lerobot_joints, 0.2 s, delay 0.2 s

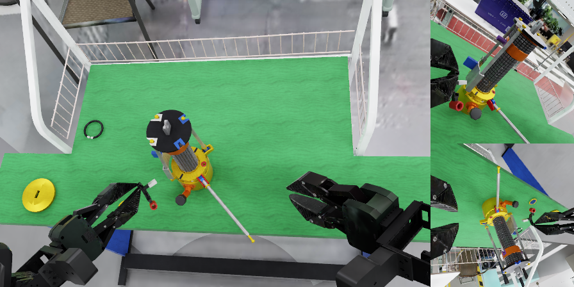R joints -13 -97 51 -119 4 -28 3, 360 -200 196, 40 76 -51, 60 20 77, 19. L joints -49 73 -105 -145 21 31 39, 366 101 142, 79 -46 -40, -60 -47 -65, 6. Camera 160 -200 874, 38 19 -91, 10 -98 -16
{"right_j1.pos": -13.3, "right_j2.pos": -97.0, "right_j3.pos": 51.1, "right_j4.pos": -118.6, "right_j5.pos": 3.8, "right_j6.pos": -28.4, "right_j7.pos": 3.0, "right_grip.pos": 20, "left_j1.pos": -49.4, "left_j2.pos": 72.9, "left_j3.pos": -104.9, "left_j4.pos": -144.9, "left_j5.pos": 21.3, "left_j6.pos": 30.7, "left_j7.pos": 39.2, "left_grip.pos": 7}

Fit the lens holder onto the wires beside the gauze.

{"right_j1.pos": -13.4, "right_j2.pos": -97.0, "right_j3.pos": 51.2, "right_j4.pos": -119.6, "right_j5.pos": 4.5, "right_j6.pos": -27.2, "right_j7.pos": 2.7, "right_grip.pos": 21, "left_j1.pos": -48.0, "left_j2.pos": 67.9, "left_j3.pos": -104.7, "left_j4.pos": -147.2, "left_j5.pos": 14.7, "left_j6.pos": 35.8, "left_j7.pos": 36.3, "left_grip.pos": 0}
